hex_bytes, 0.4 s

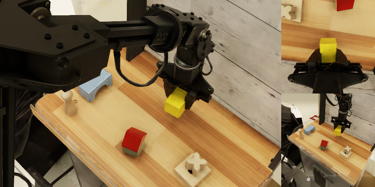R 68 529 355, 1 100 0, -82 0 57, 29. Camera 591, 0 83 56, 100 0 0

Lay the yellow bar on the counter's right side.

8216ED980806823804FFE
